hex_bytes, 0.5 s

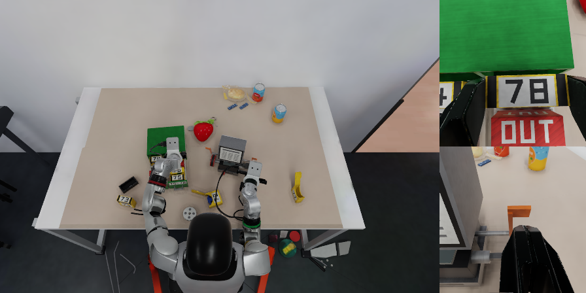R 165 984 492, 23 33 92, 97 0 -24, 0. L -173 1022 561, -8 76 65, 99 2 11, 62. Camera 1107, 2 86 51, 100 -2 0

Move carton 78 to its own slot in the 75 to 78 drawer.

800800800800800800FF379580788F7FD8048004AF
